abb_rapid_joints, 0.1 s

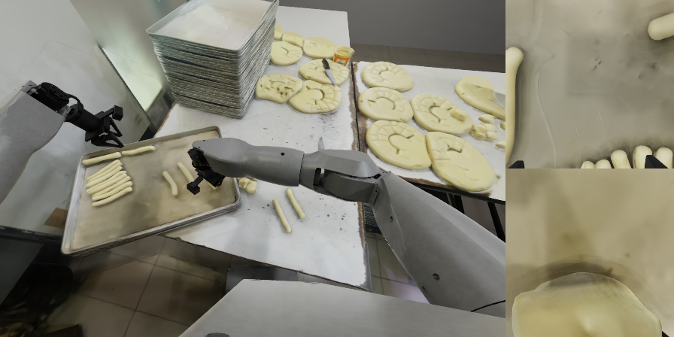R joints -61 1 92 71 24 -19 79, 480 242 86, 0 -1 -100, 57 82 -1, 51. L joints 26 71 -25 -79 1 21 82, 558 584 250, 11 -25 -96, -90 -43 0, 56. Torso joints -68. Base. Head 2 60. Camera 156 65 765, 50 2 -87, 4 -100 0
T_ROB_R: MoveAbsJ [-61.0,0.7,92.5,70.5,24.3,-19.3,78.8], vmax, fine, tool0;
T_ROB_R: g_MoveTo 51.1;
T_ROB_L: MoveAbsJ [25.6,71.5,-25.3,-78.6,0.6,21.1,81.9], vmax, fine, tool0;
T_ROB_L: g_MoveTo 56.3;
Set_torso [-68.1];
Set_base [0.0,0.0,0.0];
Set_head [2.5,60.4];

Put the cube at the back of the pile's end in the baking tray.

T_ROB_R: MoveAbsJ [-59.5,0.9,91.1,69.9,26.8,-18.6,78.8], vmax, fine, tool0;
T_ROB_R: g_MoveTo 50.1;
T_ROB_L: g_MoveTo 57.1;
Set_head [2.3,60.4];
